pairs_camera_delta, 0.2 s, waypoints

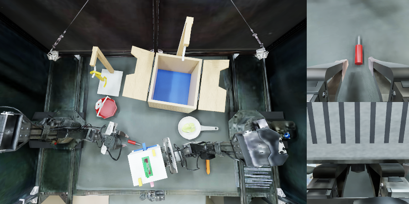R -20 255 699, -96 21 -18, -24 -95 18, 22. L -143 197 828, 76 31 57, -27 95 -16, 33. Camera 881, -2 -17 -98

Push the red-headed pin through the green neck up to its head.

R: position x=+0 y=+0 z=+1 rotation rx=+0.0 ry=+0.0 rz=+0.1 grip=-22 | L: position x=+11 y=+4 z=+10 rotation rx=-0.4 ry=+0.4 rz=-0.3 grip=-1
